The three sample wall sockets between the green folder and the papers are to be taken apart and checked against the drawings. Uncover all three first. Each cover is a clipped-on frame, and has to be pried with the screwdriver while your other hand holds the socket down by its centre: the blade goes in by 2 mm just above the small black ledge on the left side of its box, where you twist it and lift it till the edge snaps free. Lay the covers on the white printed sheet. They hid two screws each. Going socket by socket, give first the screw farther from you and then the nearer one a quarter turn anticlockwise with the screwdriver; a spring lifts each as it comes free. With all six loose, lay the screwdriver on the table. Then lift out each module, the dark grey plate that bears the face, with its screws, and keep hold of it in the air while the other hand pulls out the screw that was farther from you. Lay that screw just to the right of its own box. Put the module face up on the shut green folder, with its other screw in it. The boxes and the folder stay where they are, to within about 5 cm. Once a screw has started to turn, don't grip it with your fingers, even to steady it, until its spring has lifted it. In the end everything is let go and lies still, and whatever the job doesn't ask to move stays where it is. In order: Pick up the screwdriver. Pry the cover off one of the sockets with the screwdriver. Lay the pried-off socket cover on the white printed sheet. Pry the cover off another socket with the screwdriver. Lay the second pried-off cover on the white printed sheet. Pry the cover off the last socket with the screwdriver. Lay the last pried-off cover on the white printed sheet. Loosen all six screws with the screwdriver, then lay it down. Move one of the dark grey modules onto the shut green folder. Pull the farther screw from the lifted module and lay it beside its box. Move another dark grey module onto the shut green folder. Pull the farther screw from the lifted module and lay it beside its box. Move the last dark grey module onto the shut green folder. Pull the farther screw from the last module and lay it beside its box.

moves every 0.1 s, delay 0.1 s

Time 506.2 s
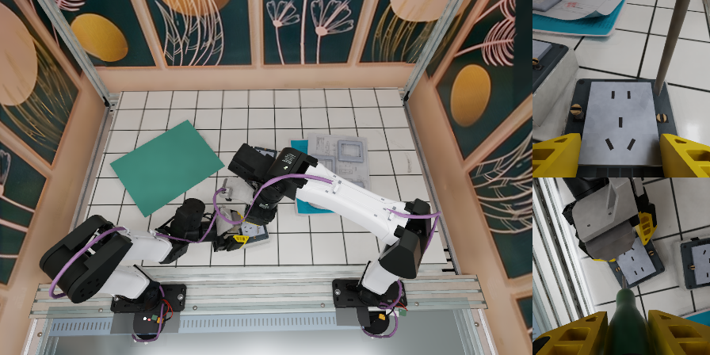C561 R495682327472596506524501597026 L487720330587544521524499403050

R502489505506533505490 L486527487489498510500
R503490505506534505490 L486527488489498510500
R504490505506534505490 L486527488490498510500
R504492503506532504490 L486527488490498510500
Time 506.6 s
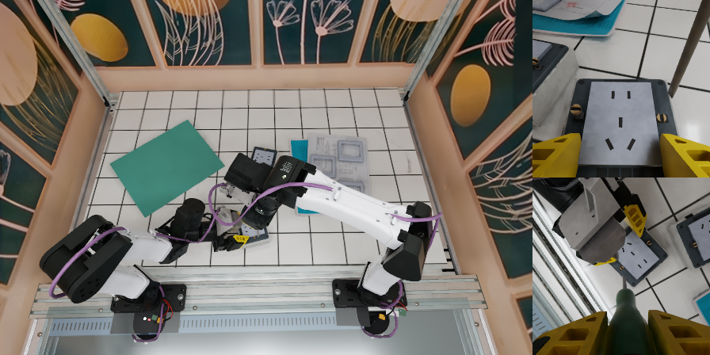C561 R495682325475596513550502586026 L487720330587544521524499403050

R505494502506529504490 L486527488490498510500
R505495503506523503490 L486527488489498510500
R505497504506516503490 L486527488489498510500
R504498505506510502490 L486527488490498510500
